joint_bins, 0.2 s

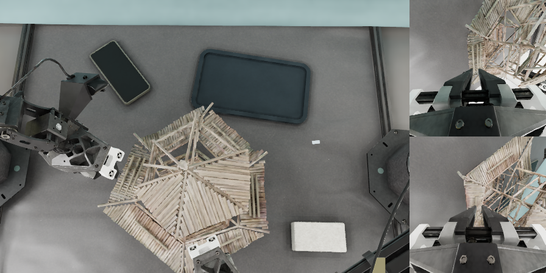R joints 38 29 -12 -32 84 15, -171 -33 155, 49 21 -84, 76 38 53, 10. L joints 1 -23 43 -14 42 -62, -29 149 163, -16 -46 -87, -27 -83 49, 11. Camera -149 -18 803, 28 0 -96, 3 -100 0

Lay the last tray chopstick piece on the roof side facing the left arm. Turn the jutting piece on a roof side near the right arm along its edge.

132 128 112 128 145 123 153 130 117 120 132 147 125 155
